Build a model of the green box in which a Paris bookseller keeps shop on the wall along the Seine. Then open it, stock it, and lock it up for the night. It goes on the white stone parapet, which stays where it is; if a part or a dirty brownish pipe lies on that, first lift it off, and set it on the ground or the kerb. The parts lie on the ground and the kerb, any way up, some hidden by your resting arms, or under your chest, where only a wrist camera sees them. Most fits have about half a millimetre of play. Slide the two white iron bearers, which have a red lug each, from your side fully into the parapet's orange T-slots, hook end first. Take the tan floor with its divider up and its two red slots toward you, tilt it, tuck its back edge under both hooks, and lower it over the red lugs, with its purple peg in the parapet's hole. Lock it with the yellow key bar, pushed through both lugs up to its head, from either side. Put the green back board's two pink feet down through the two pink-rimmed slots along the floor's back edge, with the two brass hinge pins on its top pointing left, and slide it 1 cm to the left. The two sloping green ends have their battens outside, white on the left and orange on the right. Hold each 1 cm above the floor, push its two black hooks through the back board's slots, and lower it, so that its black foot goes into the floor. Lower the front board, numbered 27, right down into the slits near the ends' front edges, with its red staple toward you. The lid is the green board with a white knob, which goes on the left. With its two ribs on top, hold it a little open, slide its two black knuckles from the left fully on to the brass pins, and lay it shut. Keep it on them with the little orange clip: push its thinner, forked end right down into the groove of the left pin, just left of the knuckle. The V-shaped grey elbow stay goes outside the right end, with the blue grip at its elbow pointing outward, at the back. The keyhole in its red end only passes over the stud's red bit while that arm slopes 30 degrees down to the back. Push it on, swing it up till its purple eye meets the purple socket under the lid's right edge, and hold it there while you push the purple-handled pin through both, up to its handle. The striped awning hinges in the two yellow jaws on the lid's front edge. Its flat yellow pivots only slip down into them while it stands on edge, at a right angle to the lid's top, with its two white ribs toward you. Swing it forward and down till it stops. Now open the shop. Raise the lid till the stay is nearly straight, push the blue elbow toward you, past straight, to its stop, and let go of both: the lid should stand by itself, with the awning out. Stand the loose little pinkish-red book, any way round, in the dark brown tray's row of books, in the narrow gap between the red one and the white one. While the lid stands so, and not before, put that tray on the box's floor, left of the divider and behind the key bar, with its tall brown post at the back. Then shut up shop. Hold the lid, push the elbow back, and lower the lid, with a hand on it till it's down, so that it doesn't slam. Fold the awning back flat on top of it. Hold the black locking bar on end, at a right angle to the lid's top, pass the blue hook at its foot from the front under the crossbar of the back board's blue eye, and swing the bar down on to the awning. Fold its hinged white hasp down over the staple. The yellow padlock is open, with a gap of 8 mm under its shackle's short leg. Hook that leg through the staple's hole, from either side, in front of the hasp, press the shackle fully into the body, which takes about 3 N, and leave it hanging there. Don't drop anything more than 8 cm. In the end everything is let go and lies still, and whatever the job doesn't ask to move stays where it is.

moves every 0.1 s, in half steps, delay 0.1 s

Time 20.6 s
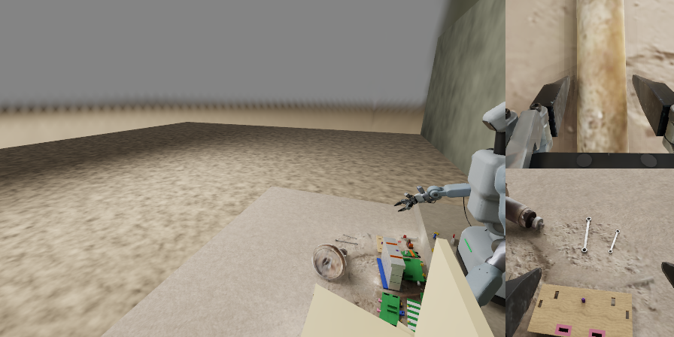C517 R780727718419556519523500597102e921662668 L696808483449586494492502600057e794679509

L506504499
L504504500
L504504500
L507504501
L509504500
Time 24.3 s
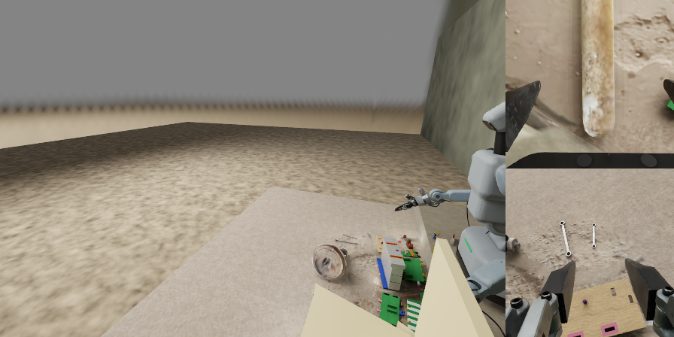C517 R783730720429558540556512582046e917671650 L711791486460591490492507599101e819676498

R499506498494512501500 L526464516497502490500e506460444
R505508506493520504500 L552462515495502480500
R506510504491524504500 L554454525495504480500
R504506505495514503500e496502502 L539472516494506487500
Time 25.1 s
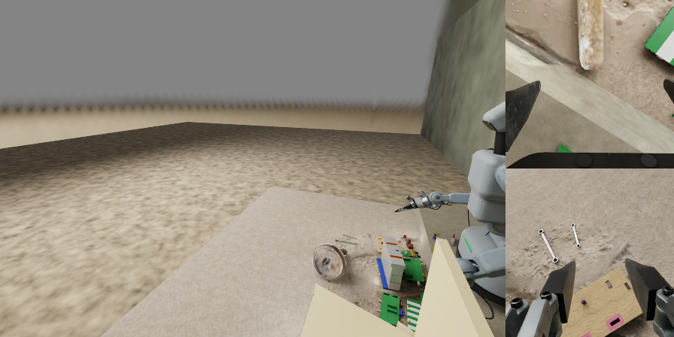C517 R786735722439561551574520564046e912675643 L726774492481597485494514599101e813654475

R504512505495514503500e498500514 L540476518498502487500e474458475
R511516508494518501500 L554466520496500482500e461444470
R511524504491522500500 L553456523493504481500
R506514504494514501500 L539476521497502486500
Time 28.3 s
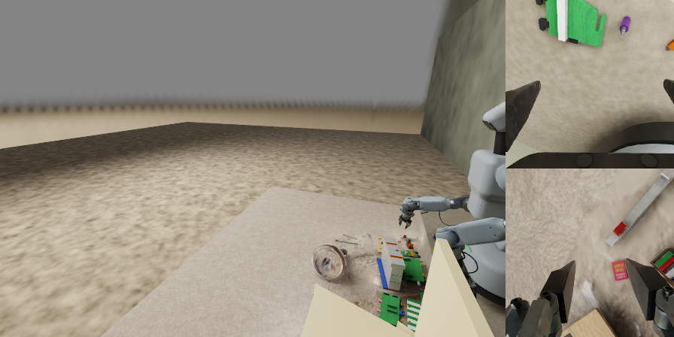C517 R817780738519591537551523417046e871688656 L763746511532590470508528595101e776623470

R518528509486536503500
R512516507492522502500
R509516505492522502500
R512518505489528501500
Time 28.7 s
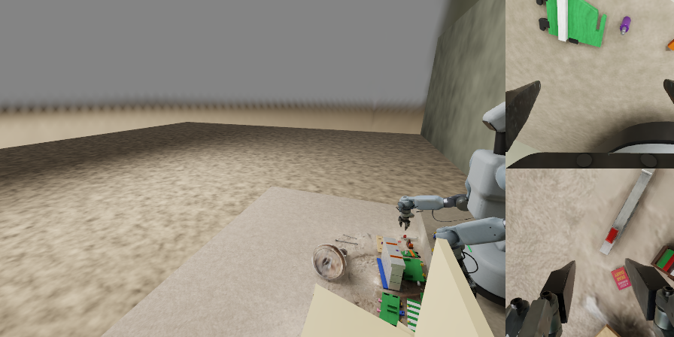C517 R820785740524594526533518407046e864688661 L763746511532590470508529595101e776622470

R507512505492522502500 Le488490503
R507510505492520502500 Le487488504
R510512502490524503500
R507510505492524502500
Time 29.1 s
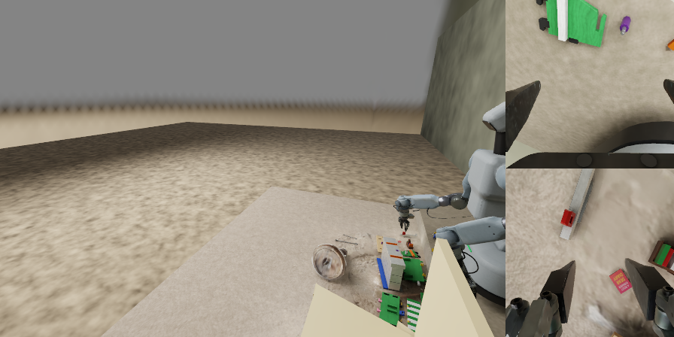C517 R822787741526595516516512402046e858686664 L763746511532590470508528596101e775621470

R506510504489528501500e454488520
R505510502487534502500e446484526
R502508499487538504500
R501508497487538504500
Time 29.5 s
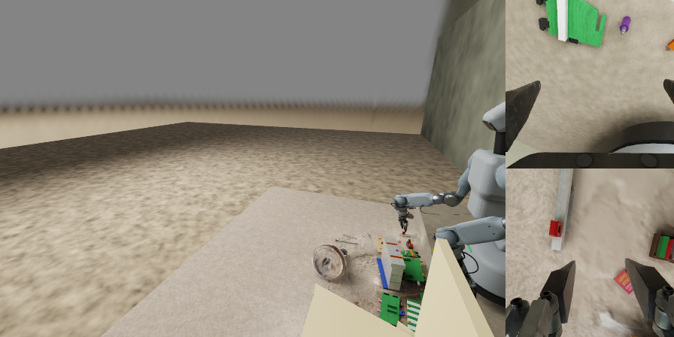C517 R823789742527596503495505400046e850684669 L763746511532590470508528595101e775621471

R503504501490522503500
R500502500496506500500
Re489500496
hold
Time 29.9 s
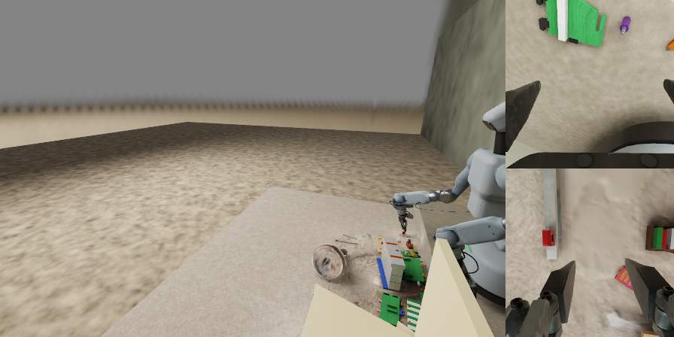C517 R824790742526596495482500402046e846681674 L763746511532590470508528595101e775621471

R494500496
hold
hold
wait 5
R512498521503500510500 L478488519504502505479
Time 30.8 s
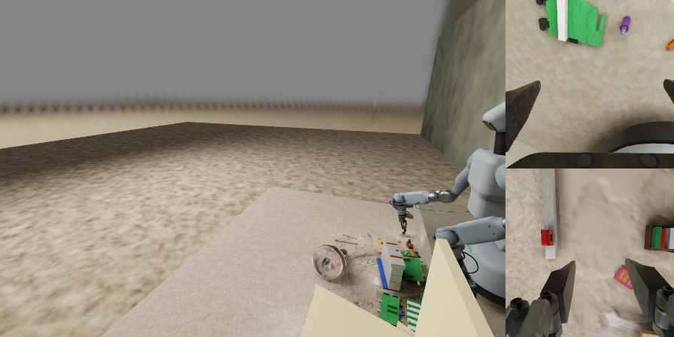C517 R823790742526596494482499402046e846681674 L763746511532590470508528595101e774621470

R526498541503502521500 L459478540510504511479
R545494556506506522500 L447470550514506515485
R542494553508506521500 L445482551515508517500
R534498546506504522500e526504498 L443494552516508519500
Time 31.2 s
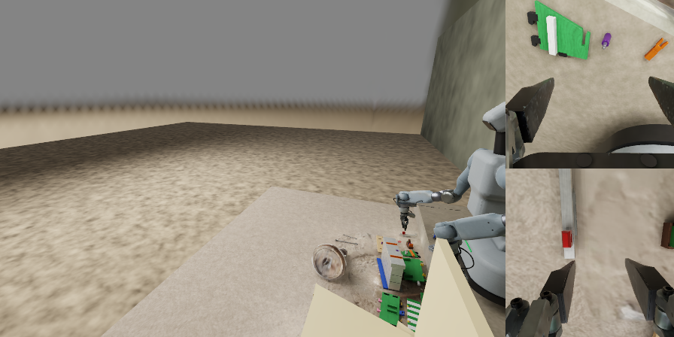C517 R827789749512599496481498402046e851682674 L756742518524594476509522597081e774619470

R534500543506504522500e523502502 L446500553516508519500
R526498530504506513500 L467498534510504511500
R517498512 L468500535510504511500
L455502549514506515500
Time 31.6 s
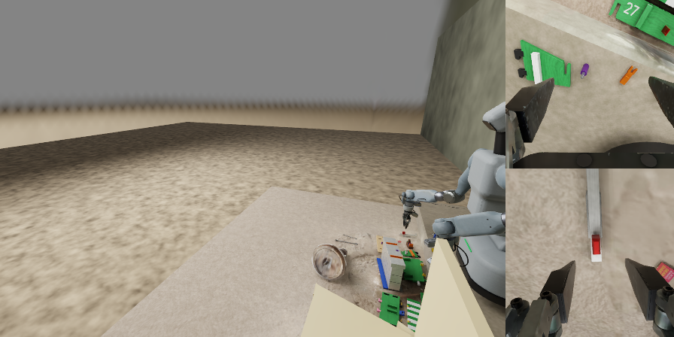C517 R832789755500600499478499402046e855682675 L746742526513598484511515598081e774619470

L448500559517508516500
L450498558518508518500
L450498558518506518500
L454498556517506516500
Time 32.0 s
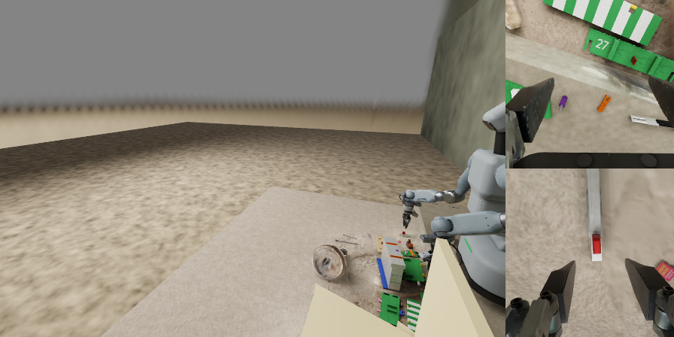C517 R832789756500600499478499402046e855683675 L736742537500600495515505599081e774621471

L455498558519506515500
L452494557520506517500e493500504
L453494550517506516500e493500504
L458492547515508517500
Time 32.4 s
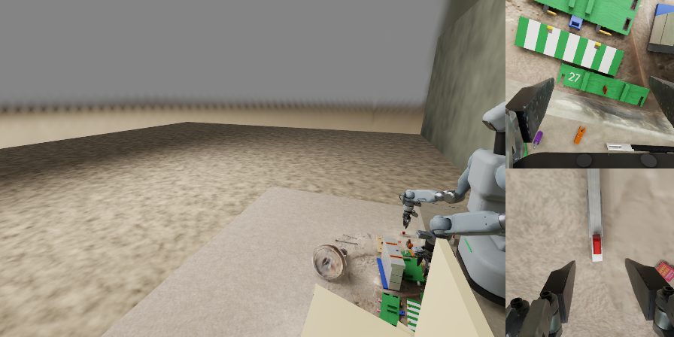C517 R832789756500600499478499402046e855683674 L727741550488599510519493598081e773622471

L457490554518506518500
L465490552516506514500
L465488551518508514500
L457482554520508517500
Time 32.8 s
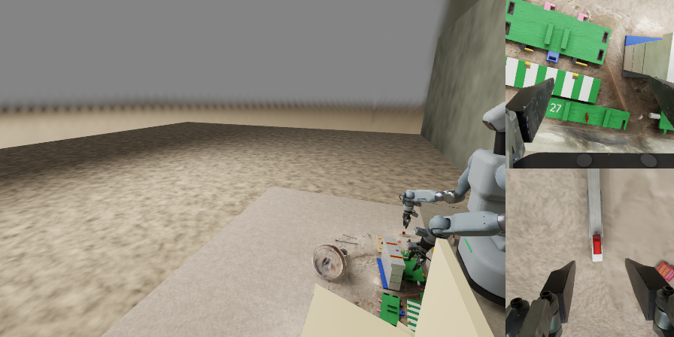C517 R832789756500600499478499402046e855683674 L719739560477595523526483595081e773623472

L463484543517504516500
L469482546519506515500
L465478551520508517500
L471480541514506515500
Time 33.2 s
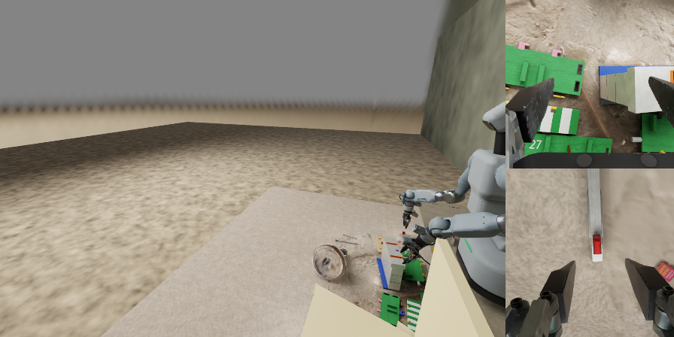C517 R832789756500600499478499402046e855683674 L711734571467587537534474590081e773625472

L473476540517506516500
L470466548520510519500
L479478530513506514500
L481474529516506514500
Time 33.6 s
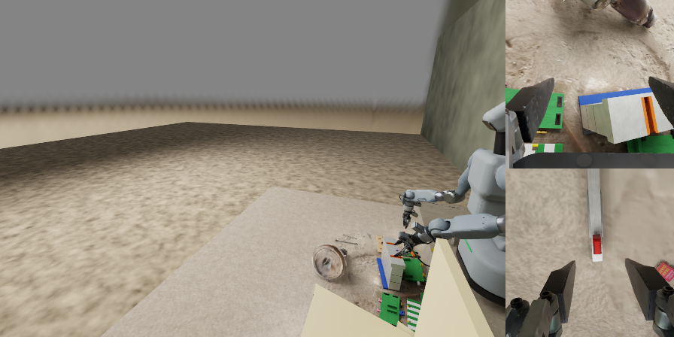C517 R832789756500600499478499402046e855683674 L705728580460577550542467584081e773626473

L477462540521512521500
L480456536523512524500
L484456530523512524500
L493458521521514525500
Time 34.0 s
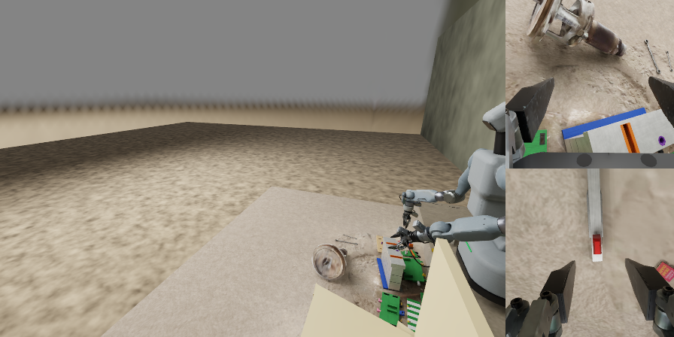C517 R832789756500600499478499402046e855683674 L702719589454560565555461574081e774626472

L495458513519514526500
L506464504517514525500
L514466497515516526500
L526474485513516527500
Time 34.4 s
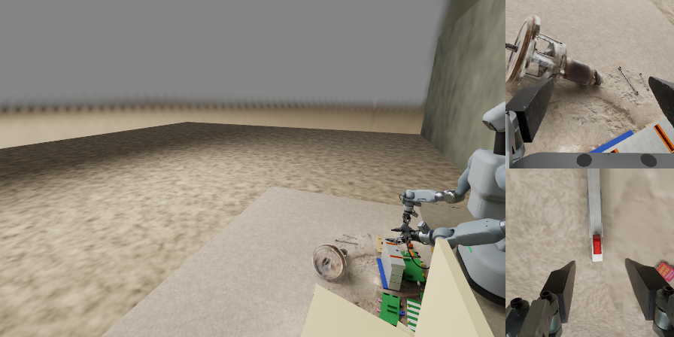C517 R832789756500600499478499402046e855683674 L702708592452539578570463561081e775625471

L533480477511516528500e515494490
L548494466507518528500e517492489
L555498458505518529500
L536506469501510515500
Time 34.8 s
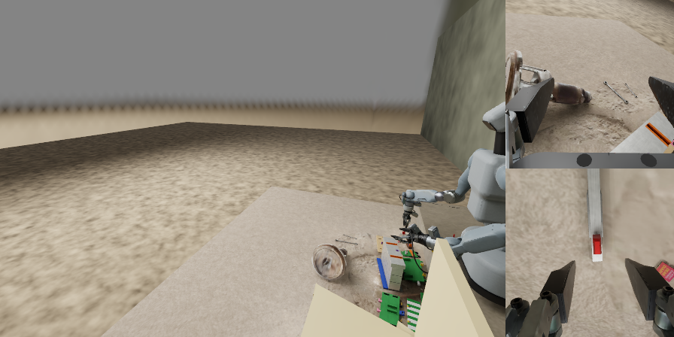C517 R832789756500600499478499402046e855683674 L710703588456521587584476548081e777623469

L536518469498508510500
L550512465500512518500
L556524455497512517500
L555530458498512514500e522506491
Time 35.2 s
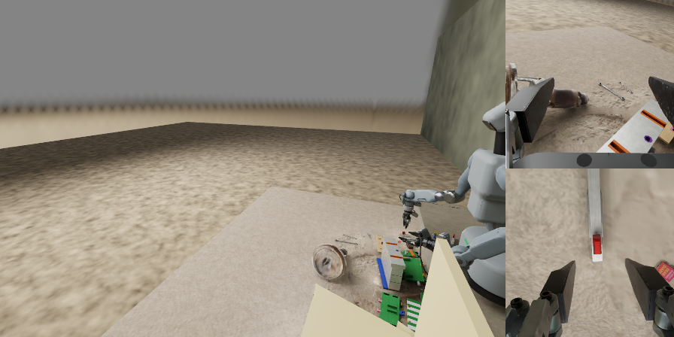C517 R832789756500600499478499402046e855683674 L719704582461515591590486541081e780622468

L555534458495510513500e565534482
L551536455495506513500
L525522465497502508500
L522526467497502508500e563534492
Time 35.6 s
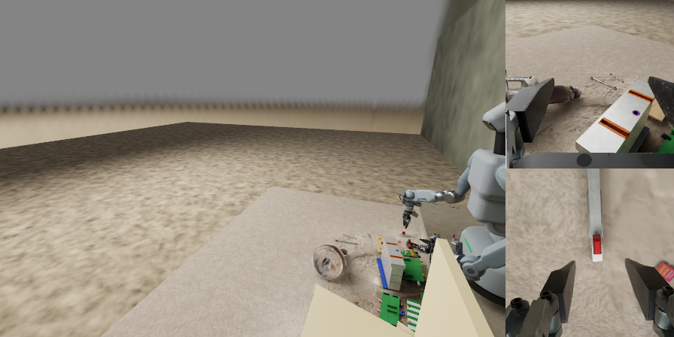C517 R832789756500600499478499402046e855683674 L731710575467514593594496534081e790627465

L535532467497504512500e589552495
L540544458495502509500
L520528468496500506500
L507524479e553534508
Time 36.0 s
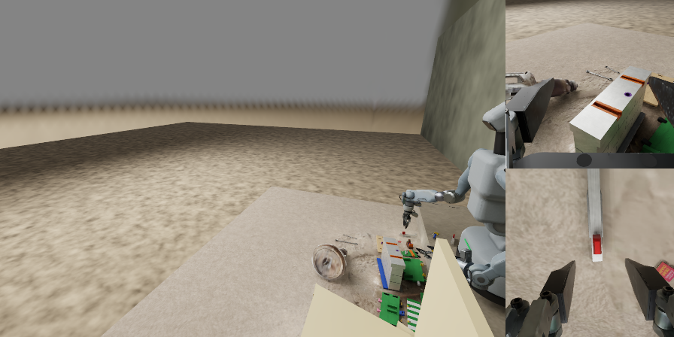C517 R832789756500600499478499402046e855683674 L739716569470513594595502530081e804635465

L508530485497498504500e551540513
L507534483
L504526485496500502500
L504520489e541534516
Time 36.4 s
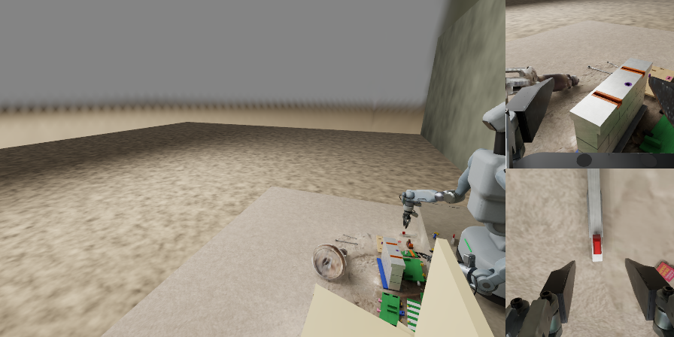C517 R832789756500600499478499402046e855683674 L741721566469514594595505530081e813641467

L505518493e553540521
L497514490
L497514490
L503514492497498504500e536528520
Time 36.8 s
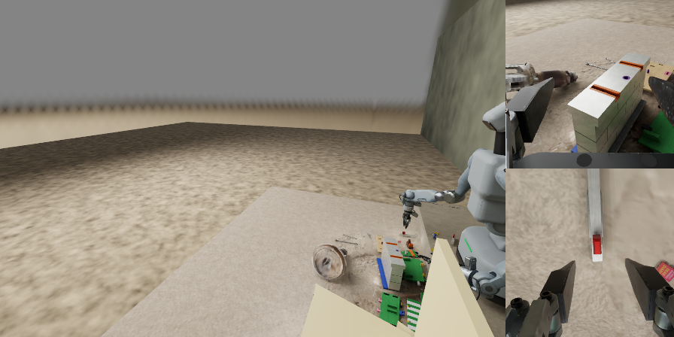C517 R832789756500600499478499402046e855683674 L742724565470514594595505530081e819647470

L505516493e548536526
L498508492
L492502493
L496502497
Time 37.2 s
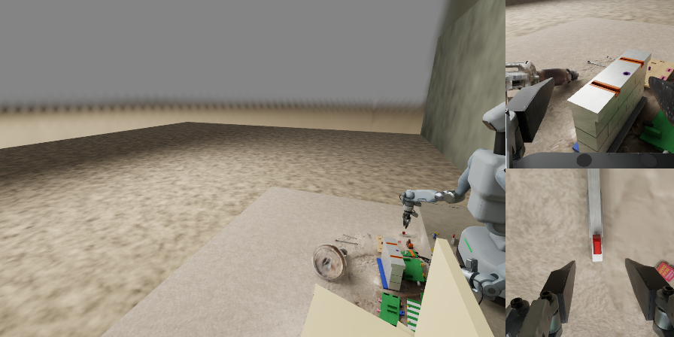C517 R832789756500600499478499402046e855683674 L743726564469514594595507530081e824651473

hold
hold
hold
hold
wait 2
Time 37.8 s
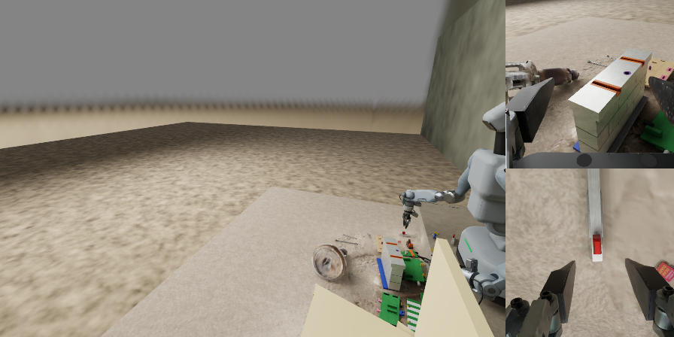C517 R832789756500600499478499402046e855682675 L743726564469515594595507530081e824651473

hold
R498526501500498500482
R498546501500498500482
R498552492498500501487
R498542492
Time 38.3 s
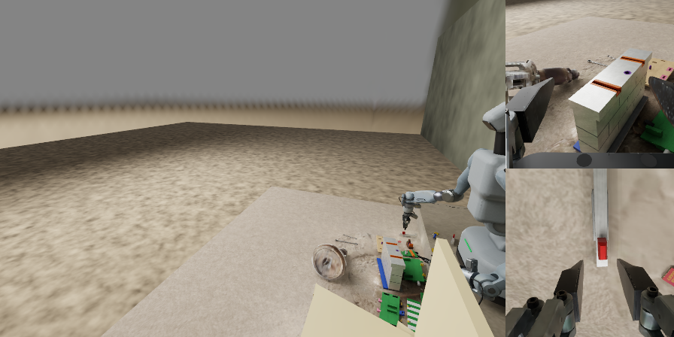C517 R832795757500600500479500402030e854681677 L743726564469515594595507530081e824651473

R499524494
R496520495
R496520497
R497520495
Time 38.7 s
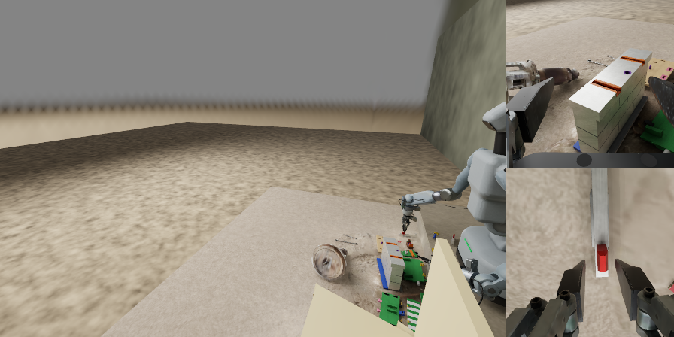C517 R832800756500600500479500402028e852679680 L743726564469515594595507530081e824651473

R498514496
R496512497
R496514497
R496516497
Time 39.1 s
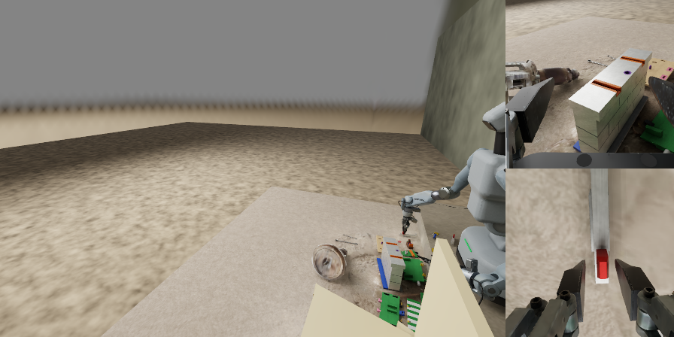C517 R832803756500600500479500402028e851678683 L743726564469515594595507530081e824651473

R496514497
R496508495
R497504495
R496500497
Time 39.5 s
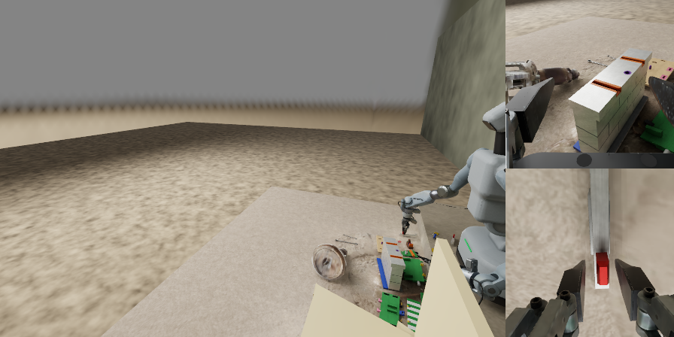C517 R832805756500600500479500402028e850676685 L743726564469515594595507530081e824651473

hold
R497500499498500501472
R498500496498500501472
R499500498500500500482
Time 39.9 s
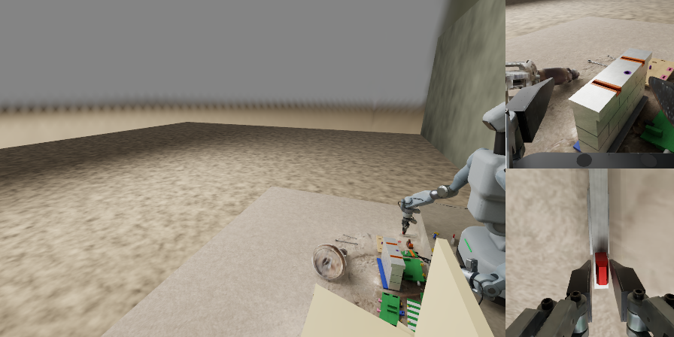C517 R832805756500600499479499402014e850676686 L743726564469515594595507530081e824651473

R497500499500500500491
R499502498499500498490
R499502498499500498490
hold
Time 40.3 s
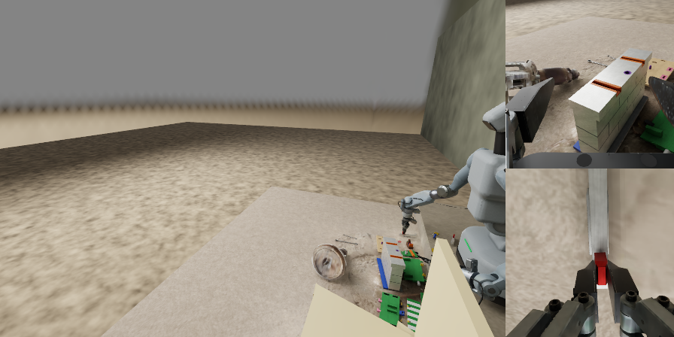C517 R832805756500600499479499402010e850676686 L743726564469515594595507530081e824651473

hold
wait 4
R499470498
R499440498
R495436494504486500490
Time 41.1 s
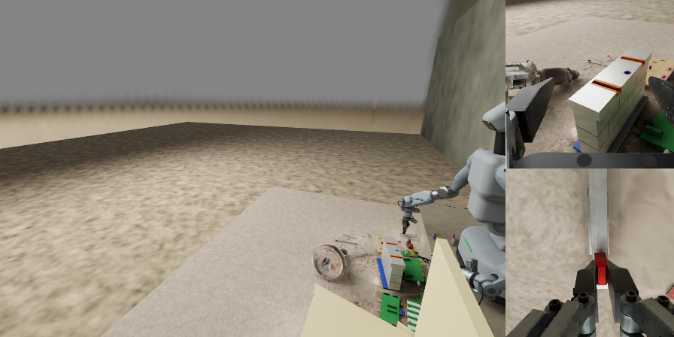C517 R831801753500600497479497402010e852679680 L743726564469515594595507530081e824651473

R491446482505472502490
R484458459503464501490
R486462453502462499490
R482462453503462501490
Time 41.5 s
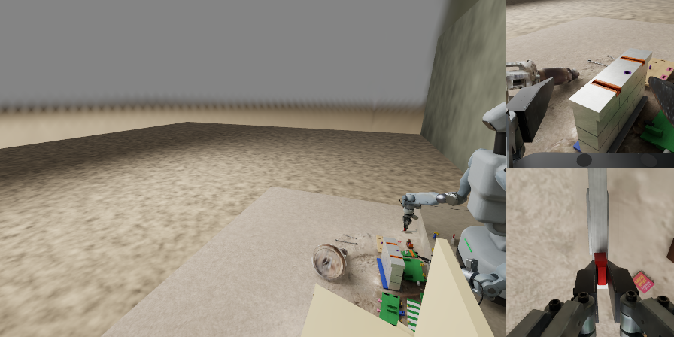C517 R829792747500600498499498400010e858685669 L743726564469515594595507530081e824651473

R481462452503460501490
R481462447502460499490e558510465
R479462448502460499490e563504474
R484464448504460498490
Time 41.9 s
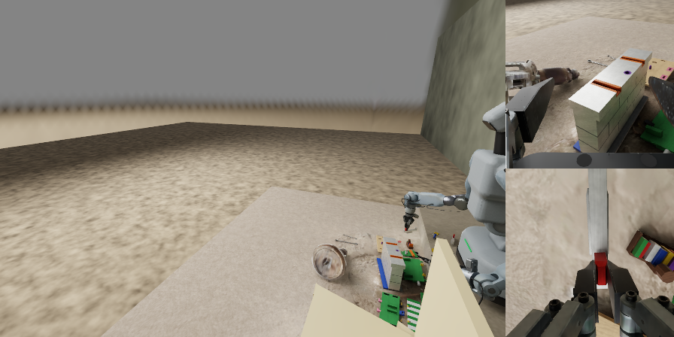C517 R824785736500600498527498404010e866688660 L743726564469515594595507530081e824651473

R481464447503460501490
R476466443500460500490e558494492
R477466444500460500490e563490505
R480468445502458499490
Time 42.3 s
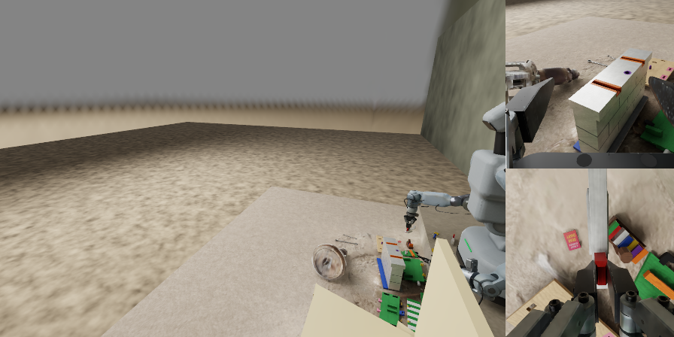C517 R819778724500600499556499417010e878687657 L743726564469515594595507530081e824651473

R478468442502460499490
R476468443502460499490e549486514
R476468443501460502490e551480526
R479470443502458499490
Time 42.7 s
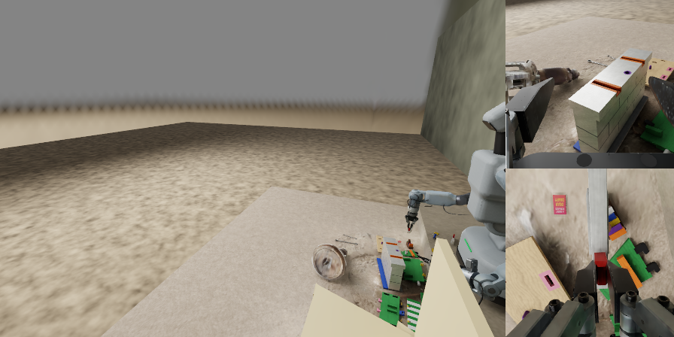C517 R815773714500600500575500433010e885685658 L743726564469515594595507530081e824651473

R476472438500458500490
R473470440500460500490
R475472443500460500490e525482537
R472472442500460500490e524478549
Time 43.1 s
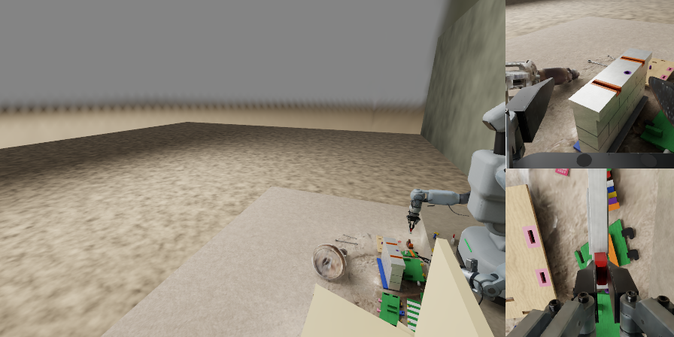C517 R810767702500600500591499458010e890683661 L743726564469515594595507530081e824651473

R476474443502460499490
R472476438500460500490
R467474442501460502490e500484540
R467474447501460502490e495480554
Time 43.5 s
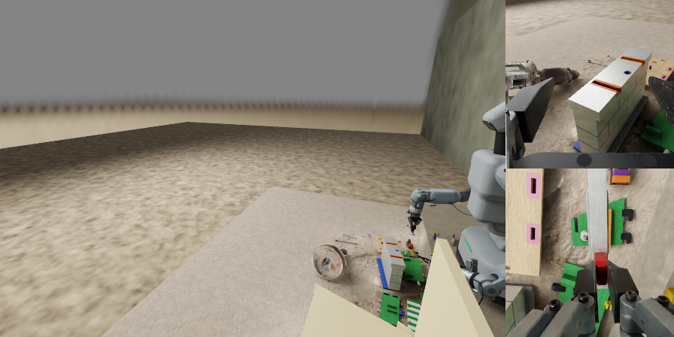C517 R806763690501600500599499485010e892680668 L743726564469515594595507530081e824651473

R469476446501458502490
R467478442500458500490
R467480442500460500490e474490542
R465480446501460502490e469486551
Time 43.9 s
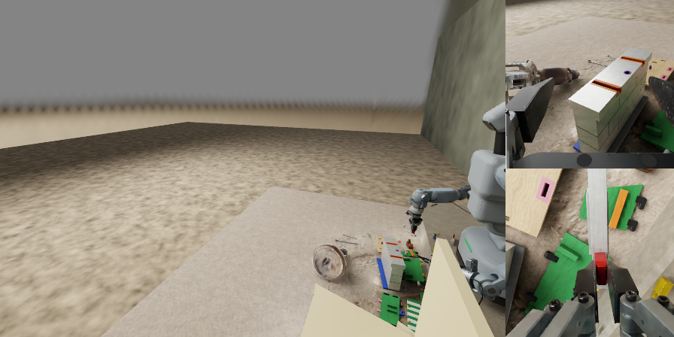C517 R800759679501600500599499514010e889678675 L743726564469515594595507530081e824651473

R466482448501460502490
R464482444500460500490
R466484443500460500490e452490539
R466486448501458502490
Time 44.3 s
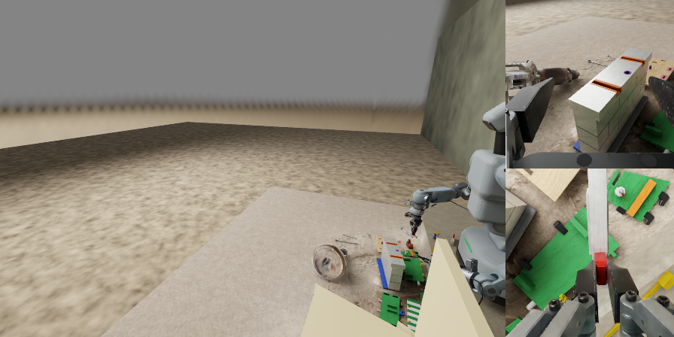C517 R793756668501600500591499541010e882676683 L743726564469515594595507530081e824651473

R465488450501460502490
R464490449501460502490e442490531
R463492451500460500490e435488532
R464494453502460499490
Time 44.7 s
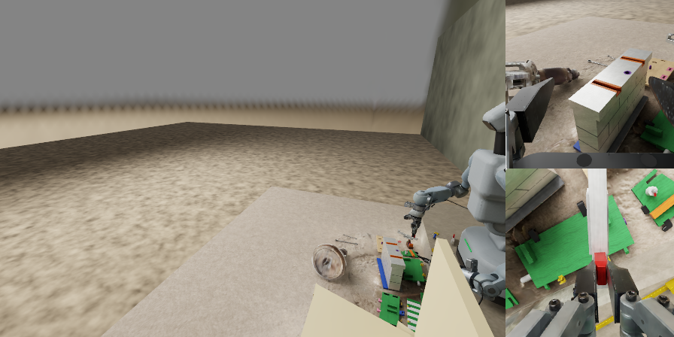C517 R787754657500600500575500566010e871675688 L743726564469515594595507530081e824651473

R462494454503460501490
R463496451500460500490e433488517
R464498458500464500490e429480523
R474498479503478501490
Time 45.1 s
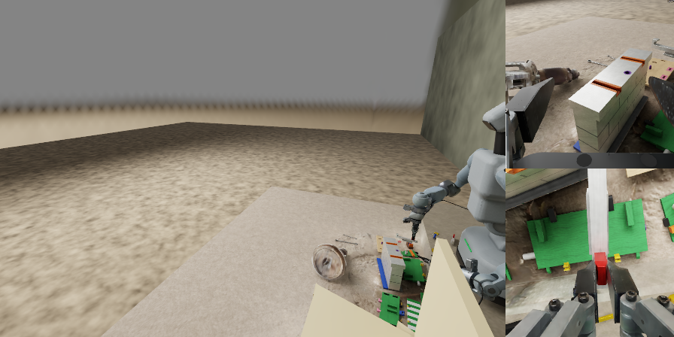C517 R779753648500600500554500584010e859673691 L743726564469515594595507530081e824651473

R481500480501480502490
R481502478500478500490e452480517
R477502476500480500490e444472523
R480500487503484501490
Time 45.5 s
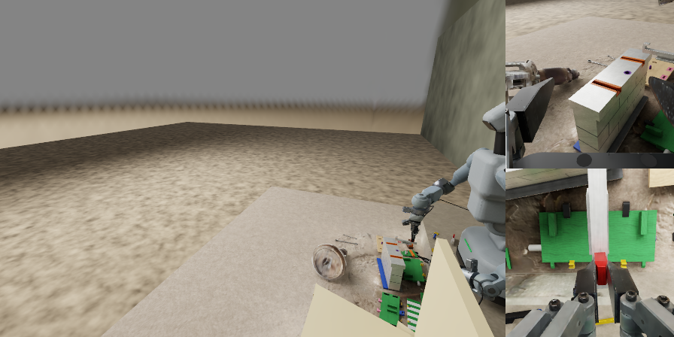C517 R775754643500600500540500592010e850671693 L743726564469515594595507530081e824651473

R491500491502490499490
R492504493e470476517
R490508498500496500490e465468524
R487508506503494501490
